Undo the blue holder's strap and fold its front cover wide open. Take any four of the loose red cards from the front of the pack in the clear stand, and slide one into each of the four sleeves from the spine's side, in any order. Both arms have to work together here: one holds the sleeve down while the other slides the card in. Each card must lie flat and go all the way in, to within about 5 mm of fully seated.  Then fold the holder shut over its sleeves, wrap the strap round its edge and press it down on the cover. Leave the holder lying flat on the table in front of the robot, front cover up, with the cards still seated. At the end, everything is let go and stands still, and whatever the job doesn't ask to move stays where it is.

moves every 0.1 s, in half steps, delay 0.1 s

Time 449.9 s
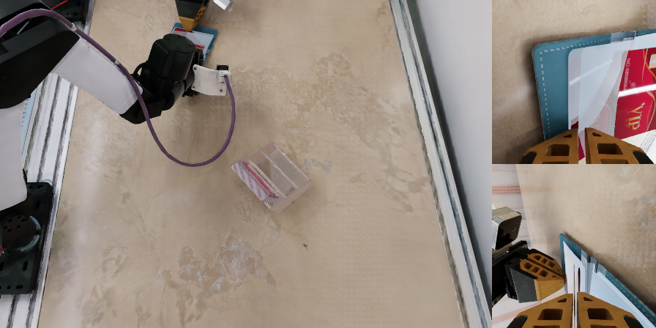C564 R476682401525546585486589456000 L467689422483574435480432429000

R498508506502508498500
R498508504500508498500
R498508502500506500500
R498506502500506500500
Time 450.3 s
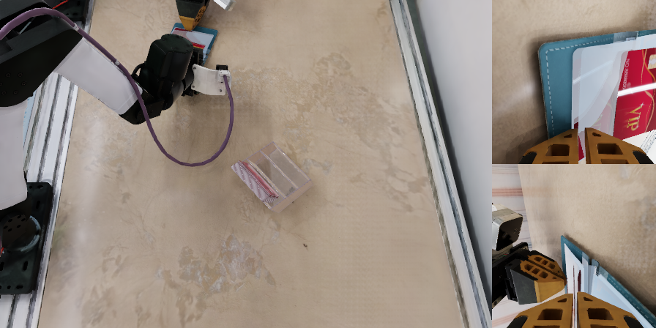C564 R476683401527545585486589457000 L467689423484574435480433429000

R496506502
R496506502
R496506502
R496506502
R496506500500504500514
R494504498500504500510
R494498498502502498516
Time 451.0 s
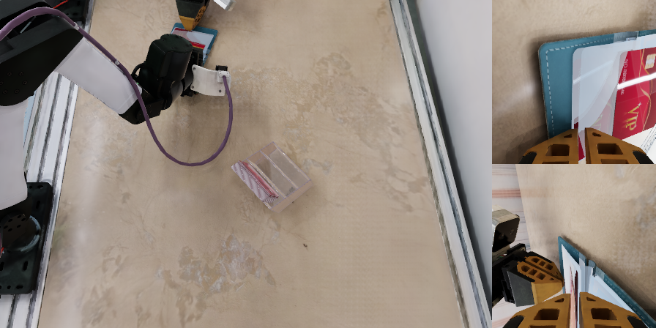C564 R476684402528546584485589457007 L467689423484574435480433429000

R496494494504502498509
R496494494502502498507
R496500492
R490502482498500500500
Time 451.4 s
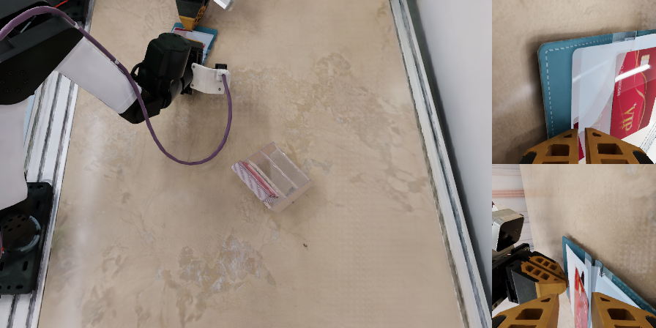C564 R476683403528544585486590458019 L467689423484574434480432429000

R485504472496500502500
R483500464
R481496458
R481488456
R481482458
